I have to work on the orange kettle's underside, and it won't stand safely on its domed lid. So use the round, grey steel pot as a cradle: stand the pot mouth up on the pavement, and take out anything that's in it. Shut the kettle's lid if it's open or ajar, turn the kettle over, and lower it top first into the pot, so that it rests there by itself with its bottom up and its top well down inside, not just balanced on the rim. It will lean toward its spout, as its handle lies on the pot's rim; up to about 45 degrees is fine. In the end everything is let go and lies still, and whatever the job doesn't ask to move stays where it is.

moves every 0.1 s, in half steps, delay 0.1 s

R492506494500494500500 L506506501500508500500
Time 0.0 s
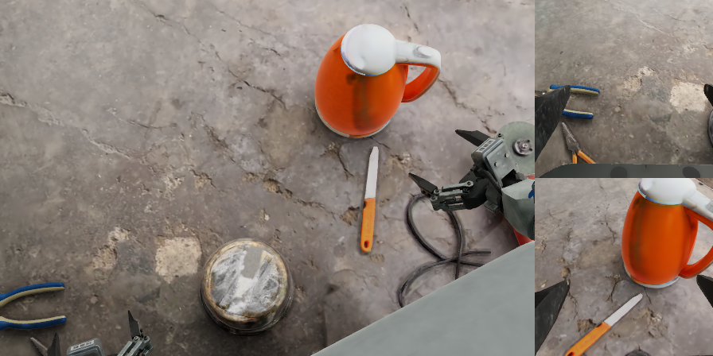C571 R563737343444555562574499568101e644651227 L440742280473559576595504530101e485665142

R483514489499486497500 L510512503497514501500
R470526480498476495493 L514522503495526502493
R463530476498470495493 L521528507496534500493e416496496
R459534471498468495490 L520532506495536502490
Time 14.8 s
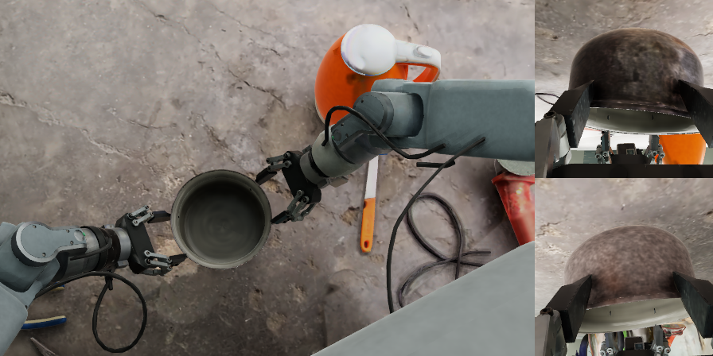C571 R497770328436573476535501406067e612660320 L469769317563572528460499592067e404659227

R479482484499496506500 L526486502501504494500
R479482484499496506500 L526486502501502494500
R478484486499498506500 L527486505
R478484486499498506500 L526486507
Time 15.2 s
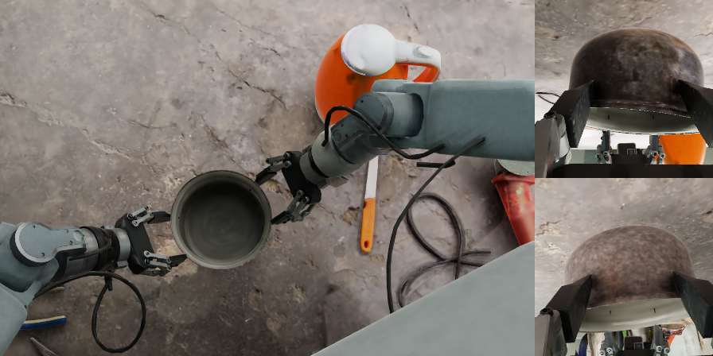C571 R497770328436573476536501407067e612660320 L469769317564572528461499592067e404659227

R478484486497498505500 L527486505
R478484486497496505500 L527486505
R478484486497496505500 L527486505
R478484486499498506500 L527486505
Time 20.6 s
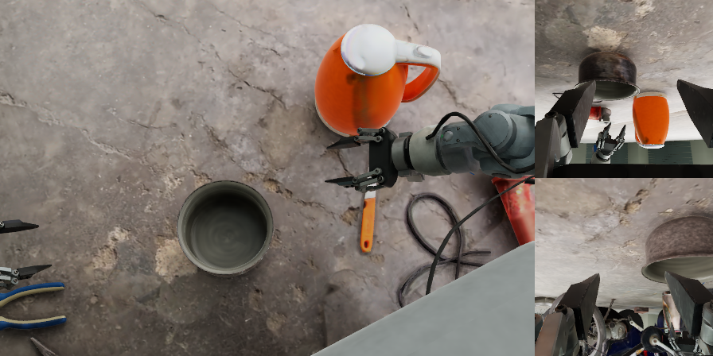C571 R527762345423562515489510401055e634642312 L416754310566570528461499592066e397646225

R542502520505536507500 L497502496
R539500521504536509504 L497502496
R540500523504536509500 L497502496
R541500521505536507504
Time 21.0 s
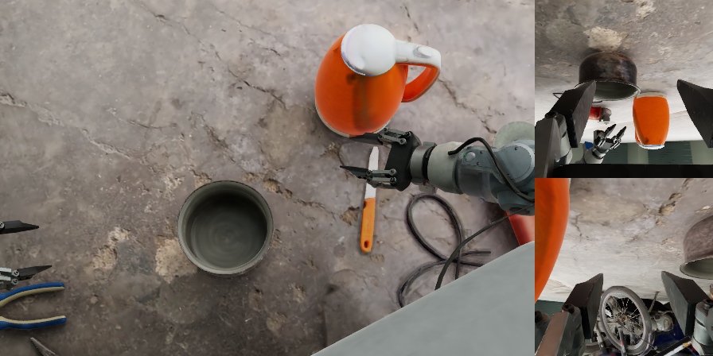C571 R535762351426556538462512408049e637642308 L416755310566570528461499592066e397646225

R539500521505536507500e511518474
R537500520504534509504e508522472
R538500522504536509500 Le503510490
R541500526504536509504 Le503510490
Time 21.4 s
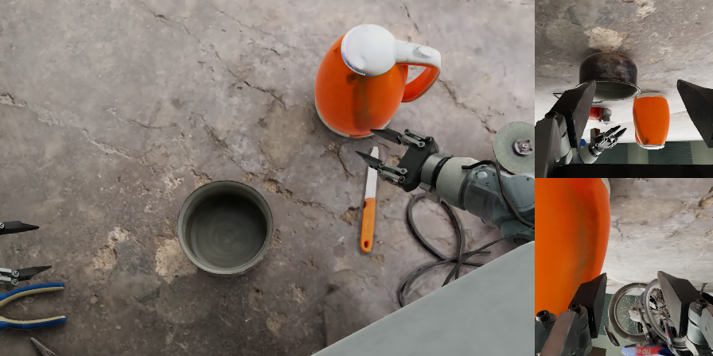C571 R543762356436550558439512422043e639646304 L416755309566570528462499592066e397646225

R538500522504536509500
R539500525505536507500
R540502523505536507500e498536470
R539500525507536508500e499540463
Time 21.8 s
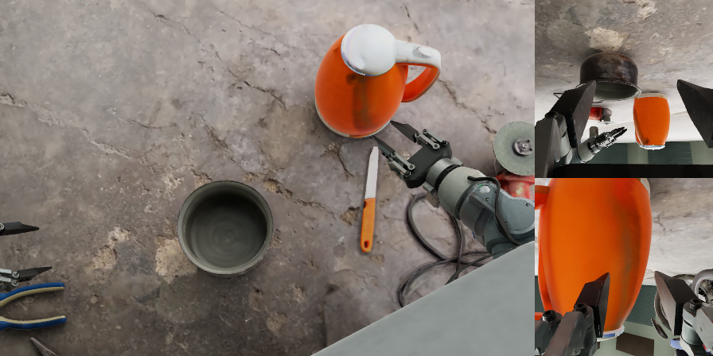C571 R551761362450545575420510441039e638651301 L416755309566570528461499592066e398647224

R542500524506536510500
R541500526506536510500
R542500527505536507500
R541500526505536507500e492542460
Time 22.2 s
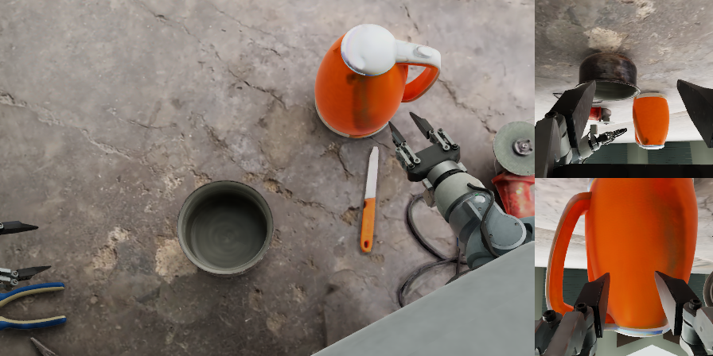C571 R559761367469538587407506464039e636659295 L416755310566570528461499592066e398647224

R541498529507536508500e490546450
R543500525505536507500
R538500522503530506500 Le504510493
R526498518504522505500 Le504512493
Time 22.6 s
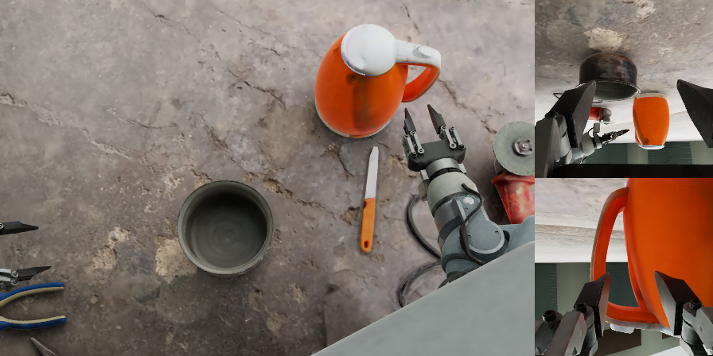C571 R566761372489534593401502488039e634667288 L416755309566570528462499592066e398647224

R517498511504512502500e496526460
R513498509502510501500e498526449
R523502508501514503500
R519500510503514504500
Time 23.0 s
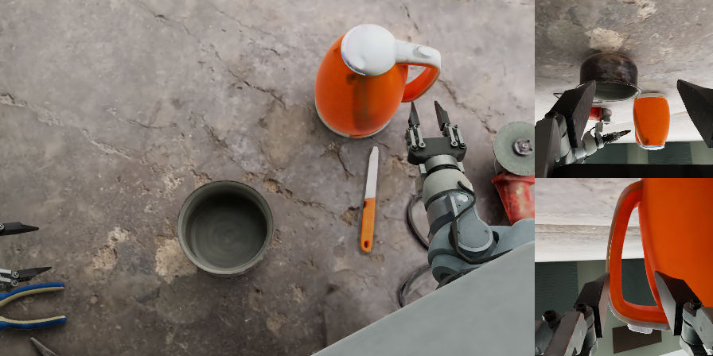C571 R569761374498533595400499498039e632672282 L416755309566570528461499592066e398648223

R518500509504512502500
R517498511502512501500e489524460
R516496513502512501500e488526453
R517500507501508503500
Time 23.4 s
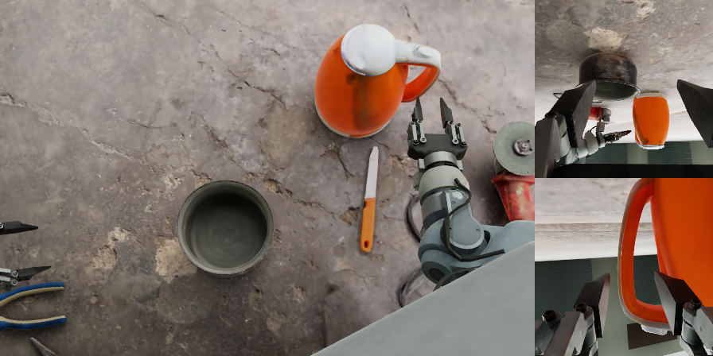C571 R571761376506531595400497507039e630675278 L416755310566570528461499592066e398649223

R510500503
R506500501e498504490
R504498502e498504490
hold
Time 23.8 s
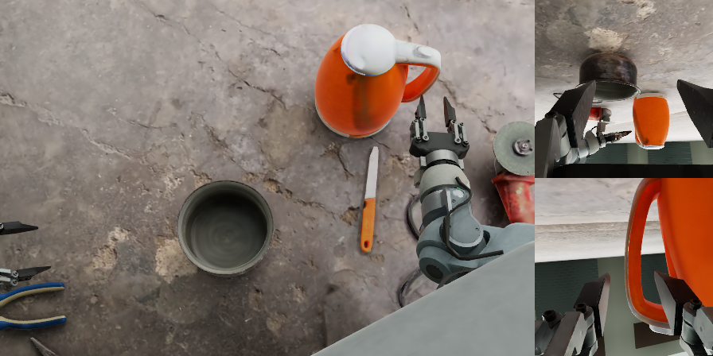C571 R573761376507531595400496509039e629677275 L416755309566570528461499592066e398649223

hold
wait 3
R501506514
R502510530500496500500
R506514553501494498500
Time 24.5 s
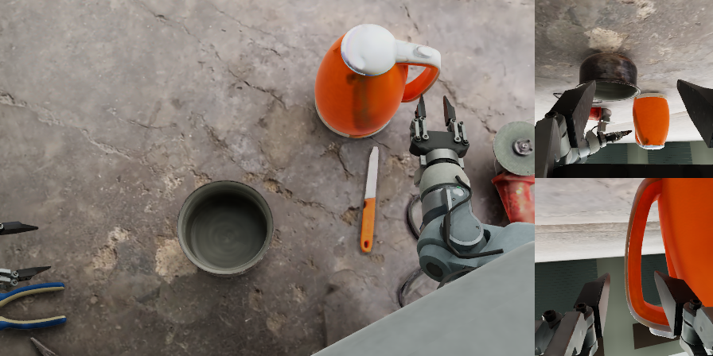C571 R572762378506531595400496508039e629678274 L416755309566570528461499592066e398649223

R508518565501494498500e480518494
R508518565e473526488
R514518555
R510516546
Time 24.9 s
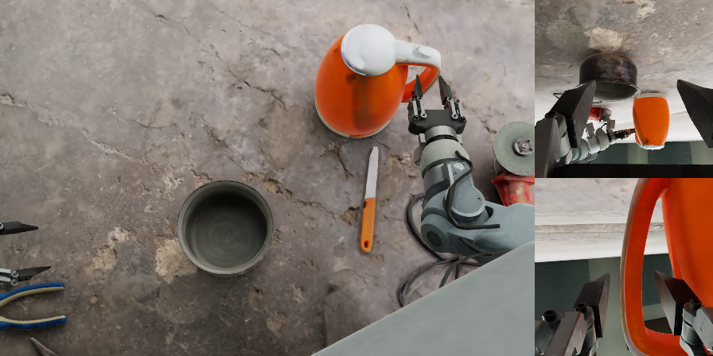C571 R573765389503531595400497504039e625681275 L416755309566570528461499592066e398649223

R506512539
R503508520500500500490e484514492
R503502506e492510485
R505502498500502500463
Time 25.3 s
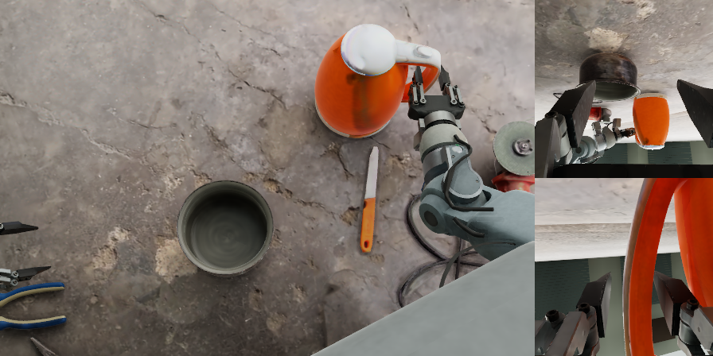C571 R573767395503531595400497504034e621683276 L416755309566570528461499592066e398649223

R503502499500500500468
R502500501500500500480
R503502499500500500481
R503502499500502500481
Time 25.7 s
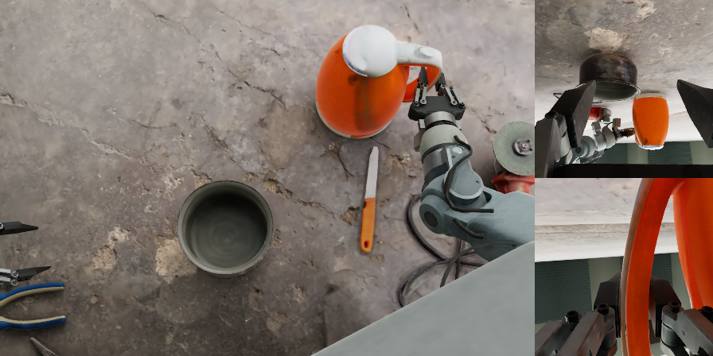C571 R573767395503531595400497504019e621683275 L416755309566570528461499592066e398649223

R503500499500502500481
R503486499
R502470501
R498442504
R492418507
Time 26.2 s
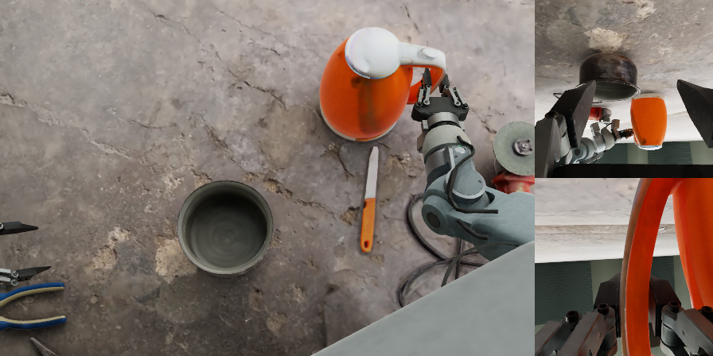C571 R575765394504532595400498505019e623682275 L416755309566570528461499592066e398649223

R488438510e521486486
R484464509504498505490e503502486
R488484505
R492484507
